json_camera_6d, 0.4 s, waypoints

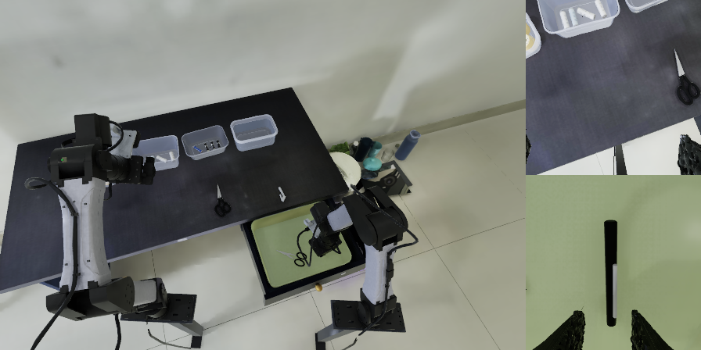R 220 284 1110, -1 56 83, 87 -40 28, 32. L -334 -11 767, 0 5 100, 100 6 0, 94. Camera 960, 2 -55 -84
{"right": {"position": [0.220, 0.284, 1.110], "rotation": [-0.484, -0.730, 0.483, 0.875, -0.396, 0.280], "gripper": 0.032}, "left": {"position": [-0.334, -0.011, 0.767], "rotation": [0.063, -0.997, 0.046, 0.998, 0.063, 0.002], "gripper": 0.094}}

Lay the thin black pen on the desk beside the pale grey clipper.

{"right": {"position": [0.219, 0.283, 1.111], "rotation": [-0.489, -0.730, 0.477, 0.872, -0.404, 0.276], "gripper": 0.031}, "left": {"position": [-0.334, -0.011, 0.767], "rotation": [0.063, -0.997, 0.046, 0.998, 0.063, 0.002], "gripper": 0.094}}
